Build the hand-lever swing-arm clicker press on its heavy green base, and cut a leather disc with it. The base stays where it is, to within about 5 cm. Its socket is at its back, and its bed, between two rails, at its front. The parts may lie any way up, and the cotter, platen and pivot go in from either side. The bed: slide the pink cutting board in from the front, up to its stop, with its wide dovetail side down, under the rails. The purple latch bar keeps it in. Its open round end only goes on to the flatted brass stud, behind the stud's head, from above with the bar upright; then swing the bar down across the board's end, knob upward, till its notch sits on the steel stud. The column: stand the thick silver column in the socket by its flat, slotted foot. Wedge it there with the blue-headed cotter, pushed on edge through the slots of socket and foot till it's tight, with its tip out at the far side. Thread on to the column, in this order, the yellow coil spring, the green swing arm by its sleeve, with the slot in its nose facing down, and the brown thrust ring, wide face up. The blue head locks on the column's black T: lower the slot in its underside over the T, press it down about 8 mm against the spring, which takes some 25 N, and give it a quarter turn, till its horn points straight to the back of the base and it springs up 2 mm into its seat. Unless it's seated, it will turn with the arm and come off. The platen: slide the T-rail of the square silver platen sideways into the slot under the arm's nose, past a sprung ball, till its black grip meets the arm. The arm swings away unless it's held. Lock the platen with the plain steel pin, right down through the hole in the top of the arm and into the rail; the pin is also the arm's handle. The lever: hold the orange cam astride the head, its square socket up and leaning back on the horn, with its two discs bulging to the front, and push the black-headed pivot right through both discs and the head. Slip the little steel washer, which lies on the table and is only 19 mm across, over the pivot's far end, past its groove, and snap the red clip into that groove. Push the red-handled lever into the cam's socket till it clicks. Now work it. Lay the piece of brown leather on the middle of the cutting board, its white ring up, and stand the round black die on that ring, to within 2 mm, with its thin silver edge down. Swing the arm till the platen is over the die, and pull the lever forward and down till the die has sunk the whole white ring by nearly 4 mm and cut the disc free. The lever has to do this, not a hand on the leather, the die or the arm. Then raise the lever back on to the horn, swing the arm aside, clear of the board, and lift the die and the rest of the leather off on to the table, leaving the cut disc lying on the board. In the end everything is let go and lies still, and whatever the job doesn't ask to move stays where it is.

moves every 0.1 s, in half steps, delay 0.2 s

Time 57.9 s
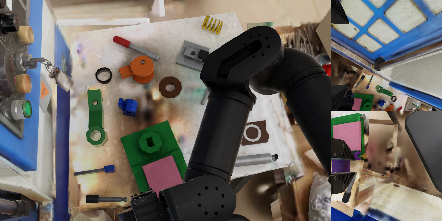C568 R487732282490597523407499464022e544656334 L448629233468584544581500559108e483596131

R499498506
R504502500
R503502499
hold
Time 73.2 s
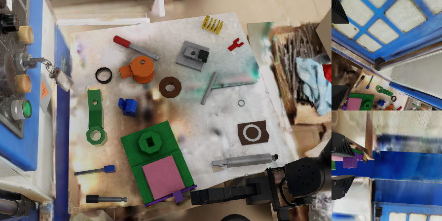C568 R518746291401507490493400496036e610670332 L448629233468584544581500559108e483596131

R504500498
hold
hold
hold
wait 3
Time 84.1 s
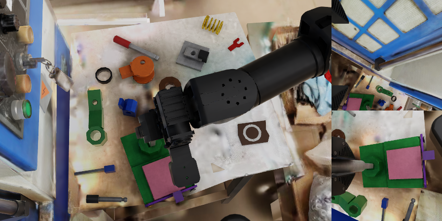C568 R493725327487595528405496469026e586660341 L448629233468584544581500559108e483596131

R494498499504496498490e485480505
R496496502
R496498502
hold
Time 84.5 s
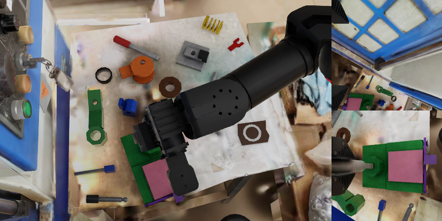C568 R492725327488594531407500464026e581658342 L448629233468584544581500559108e483596131

R497498501
R497498501
R497498501
R497498501
R497498501
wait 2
R496502502503500502490
R495508504
R501514498
R503516499
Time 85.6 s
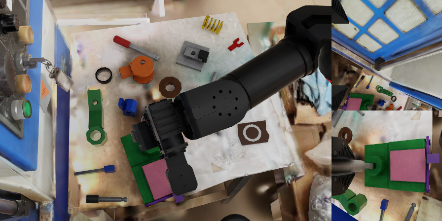C568 R491726327487593533407500464026e581658342 L448629233468584544581500559108e483596131

R502512501e501486503
R502512501e498484503
R502514501
R502516501
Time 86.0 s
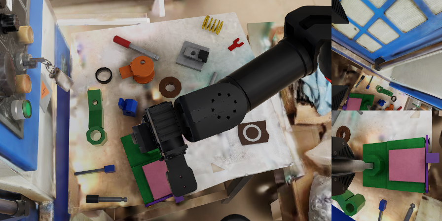C568 R492727327487593533407500464026e581657342 L448629233468584544581500559108e483596131

R503514499
R500504500
hold
hold
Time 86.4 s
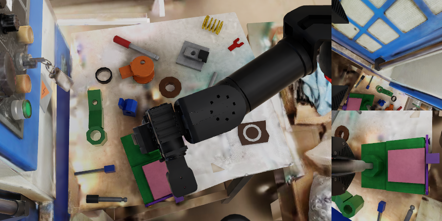C568 R492729327487594533407500464026e580657342 L448629233468584544581500559108e483596131

R500514500
R500524500
R500518500
R500514500
R500516500
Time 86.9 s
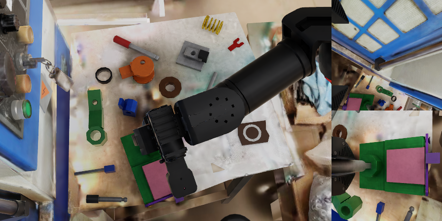C568 R492732327487594533407500464026e580658342 L448629233468584544581500559108e483596131

R500518500
R498514499e496492502
R500514500e496490502
R500512500
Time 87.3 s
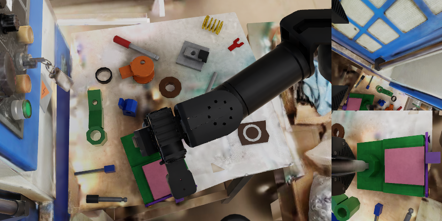C568 R492735327487594533407500464026e580659342 L448629233468584544581500559108e483596131

R500512500
R498506499
hold
hold
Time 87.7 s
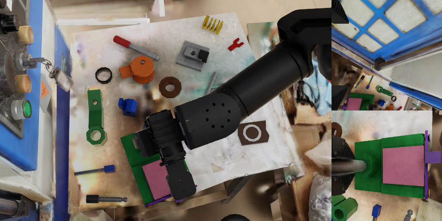C568 R492737327487594533407500464026e579658342 L448629233468584544581500559108e483596131

hold
R500502500501498503517
R500502500501498503517
R501502498500500500514
R504504498499500497506
R504504498
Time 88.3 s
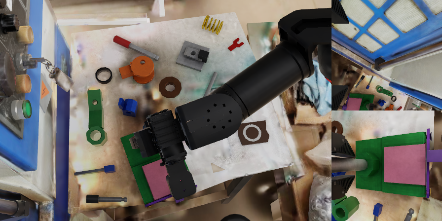C568 R491736328485593533407499463040e580658342 L448629233468584544581500559108e483596131

R506504499
R506502499
R506502499
R506500499
R507498497
R510464485
R513428475
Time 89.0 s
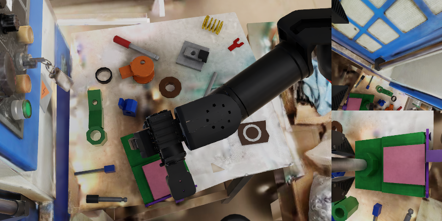C568 R491736327486593533407499463041e580657342 L448629233468584544581500559108e483596131

R502394482
R497382493
R490404482488504504500
R487430464475506506500
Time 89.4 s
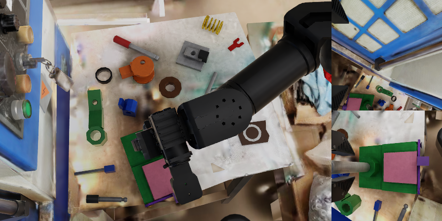C568 R494720323488594532407501464041e580653343 L448629233468584544581500559108e483596131

R486478454469510504500e503480502
R486514451465512504500e503494499
R491536450464512501500
R493542451464514501500
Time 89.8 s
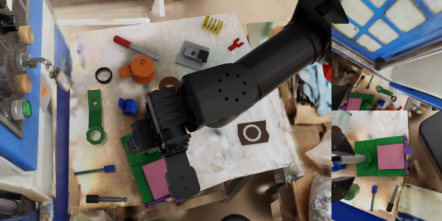C568 R491714313486598511405490470041e581650343 L448629233468584544581500559108e483596131

R485534455465518504500
R481528462466522505500
R479520470469524504500
R478516475472524504500
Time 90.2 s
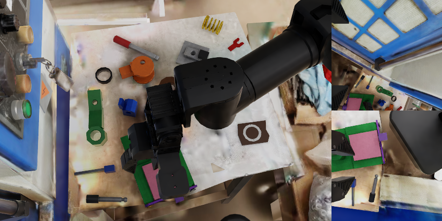C568 R488721303484598488403482485041e581654343 L448629233468584544581500559108e483596131

R474512481473528505500
R472512485473530505500
R468512494476530504500
R467510500479532503500
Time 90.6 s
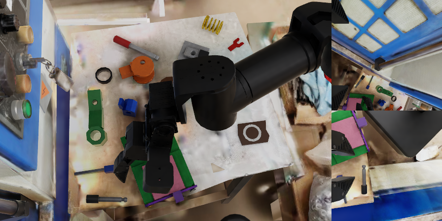C568 R483725298476593472403478509041e582658342 L448629233468584544581500559108e483596131

R465508507481534504500
R465508514483536504500
R466510521486538503500e498534492
R466510524487536501500e495536490
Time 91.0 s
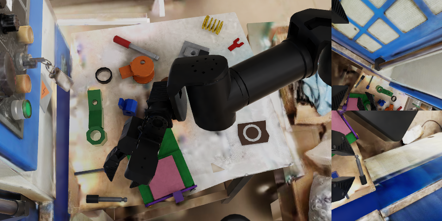C568 R475727300466588467409479536041e582663341 L448629233468584544581500559108e483596131

R470512526487536501500
R472512534490538501500
R476514539491538499500
R476514539492538497500
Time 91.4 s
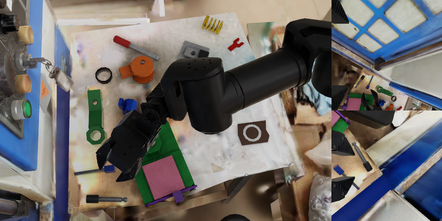C568 R469730306457585471423481561041e580669339 L448629233468584544581500559108e483596131

R479518541496540495500
R482518540496538495500
R488520538497538493500
R493522538498538492500
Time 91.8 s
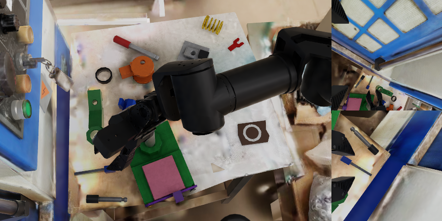C568 R465735315453586482443486581041e576675336 L448629233468584544581500559108e483596131

R497522524497536489500
R499524521497536486500
R503524499495534482500
R508524484494532480500
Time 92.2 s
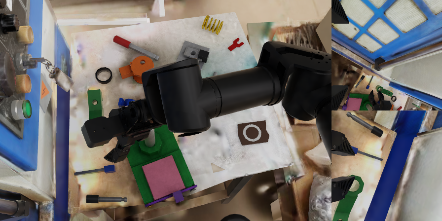C568 R465741322457590495466489593041e568681332 L448629233468584544581500559108e483596131

R504510479493522484500
R505506484497516486500
R506508480497508489500
R506508483498504492500
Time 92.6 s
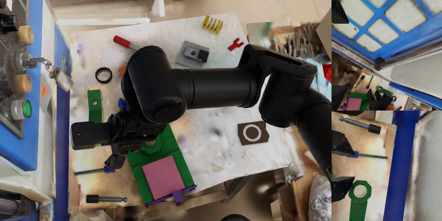C568 R466744318468595498482496598041e558681330 L448629233468584544581500559108e483596131

R506506487497504493500
R506506487497504493500
R504506486497504493500e494476510
R504506486497504493500e494472513
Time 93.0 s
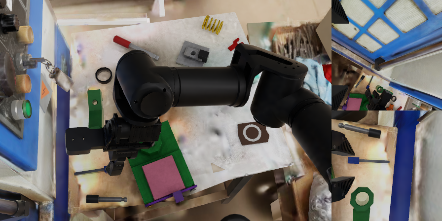C568 R467745315472596498485498599041e554679330 L448629233468584544581500559108e483596131

R507504497500504496500
R504504498
R503504499e501492506
R503502499e501492506
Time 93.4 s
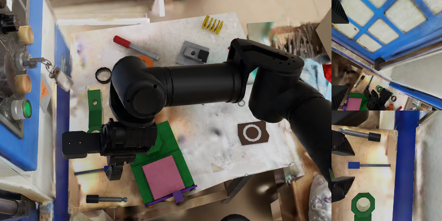C568 R467746312475597497487499599041e553676331 L448629233468584544581500559108e483596131

hold
hold
hold
hold
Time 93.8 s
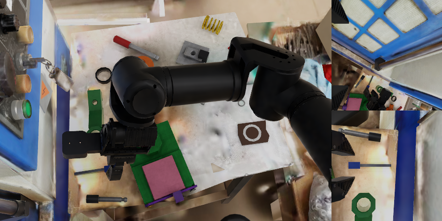C568 R468746312475597497487500599041e553676331 L448629233468584544581500559108e483596131

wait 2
R498518499500500500488
R497532498501500498488
R497538493499500497491
R497532493e497484508
R499524497e500474512
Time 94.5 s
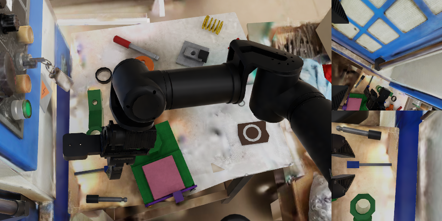C568 R467750312475597498487499599031e553676331 L448629233468584544581500559108e483596131

R503516507
R498514503
R497516501
R498516499e495486504
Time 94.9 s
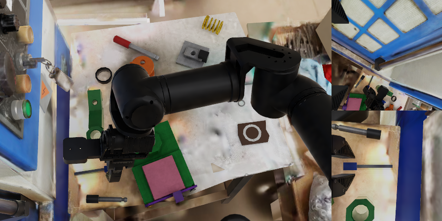C568 R466754312475597497487499599030e552674332 L448629233468584544581500559108e483596131

R499514497e496482507
R501508506
R501506503
R500504500
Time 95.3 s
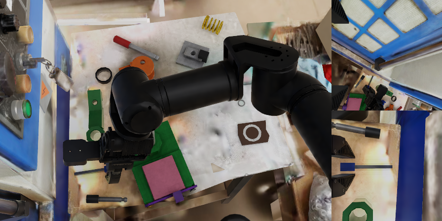C568 R466757312475597497487500599030e552673332 L448629233468584544581500559108e483596131

R500504500
hold
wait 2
R500502500498500499470
R500502500498500499470
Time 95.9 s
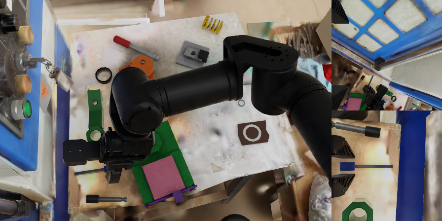C568 R466757312475597497487499599030e552672332 L448629233468584544581500559108e483596131

R501500503500500500480
R500500500500500500485
R500500500500500500485
R502500501500500500485
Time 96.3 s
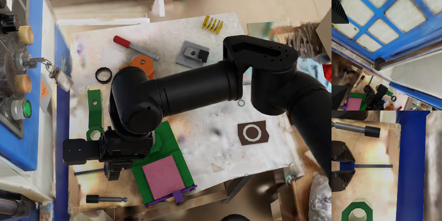C568 R466757312476597497487500599016e552672333 L448629233468584544581500559108e483596131

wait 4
R503468499
R504434498
R528418489501494503490
R559422481501490506490
R573450489501492503490
R566468504501494503490e566468527
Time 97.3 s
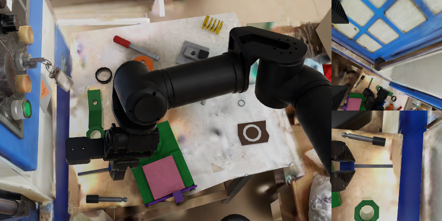C568 R474745309477597496484500599016e557668336 L448629233468584544581500559108e483596131

R566476508501494503490e568468524
R543486506
R544494509
R557496514500496500490
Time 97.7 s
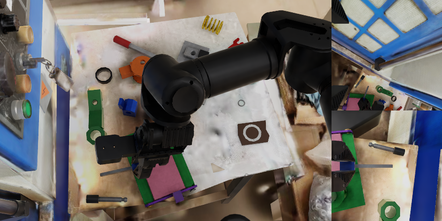C568 R486740310476597495480500598016e571664340 L448629233468584544581500559108e483596131

R566494523499496502490
R538492514e551478506
R539494520502498501490e550474503
R554496527502496501490
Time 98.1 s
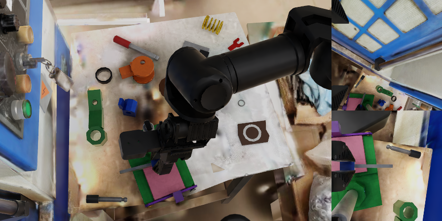C568 R498740312476597494478501598016e583661341 L448629233468584544581500559108e483596131

R567498533502496501490
R541494521
R536492525502498501490
R547494534501496503490
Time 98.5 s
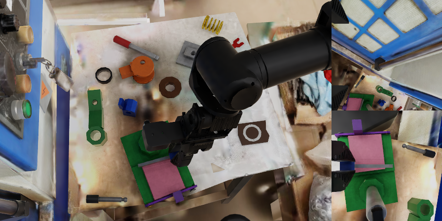C568 R509741317476597493475500597016e595657340 L448629233468584544581500559108e483596131

R557494545501496503490
R535494527
R528502534502498501490
R532512546502494501490
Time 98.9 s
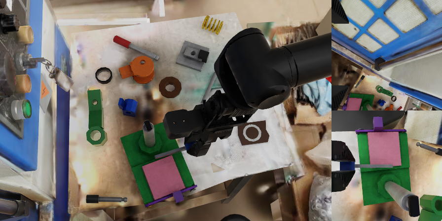C568 R519740323476597493472500596016e607653337 L448629233468584544581500559108e483596131

R544518551501494498490
R531514526
R506520520500498500490
R489524521499496502490
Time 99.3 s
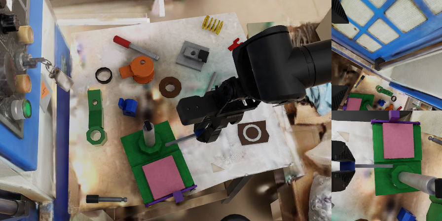C568 R525742332476597492468500595016e614651335 L448629233468584544581500559108e483596131

R490526520
R490522515500498500490
R493518512
R493514507498498499490
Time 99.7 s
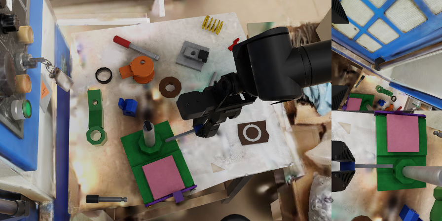C568 R523747336475596492466499594016e614652335 L448629233468584544581500559108e483596131

R495512508
R493510507500498500490
R495510508
R495510508
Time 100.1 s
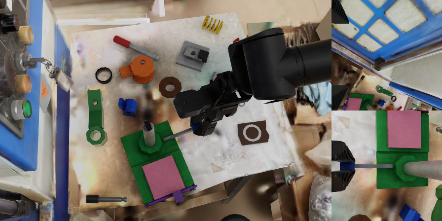C568 R521749338476597491465500594016e612653335 L448629233468584544581500559108e483596131

R496508507
R496504502
hold
hold
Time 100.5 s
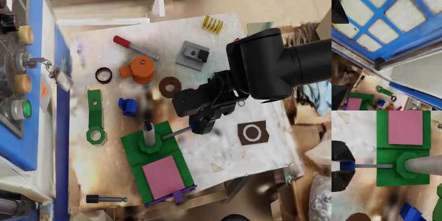C568 R521751339476597491464500593016e611654335 L448629233468584544581500559108e483596131

hold
R498502499499498502490
R498504499
R497504498
R489502495
R484500495
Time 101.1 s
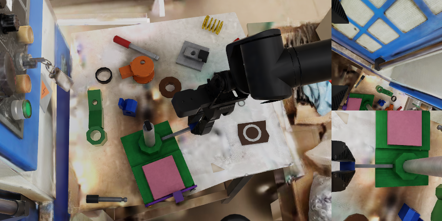C568 R520751338475596490463500593016e611654336 L448629233468584544581500559108e483596131

R483496497
R480494494
R474494493
R472494492499498506490
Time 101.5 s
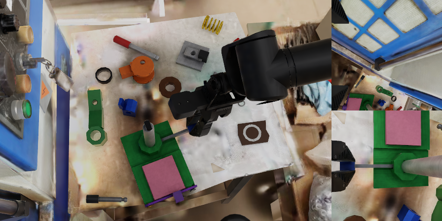C568 R519752337477597490464501593016e609655336 L448629233468584544581500559108e483596131

R476494492
R486496496
R484496495
R483496494
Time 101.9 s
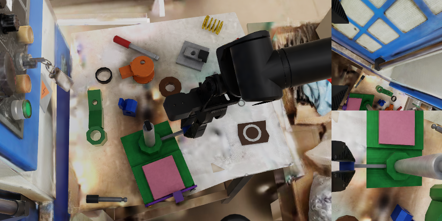C568 R515752336475596490463500593016e607656337 L448629233468584544581500559108e483596131

R484494495
R490494496
R492494497
R492494497
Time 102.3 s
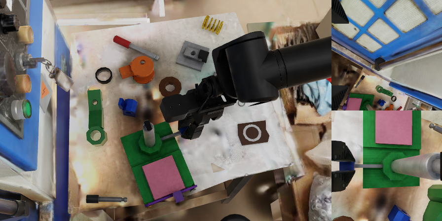C568 R514752336475596490463500593016e605657338 L448629233468584544581500559108e483596131

R494494499
R494494499
R494494499
R494494499
R494494499
R494494499
R496494500
R498496499
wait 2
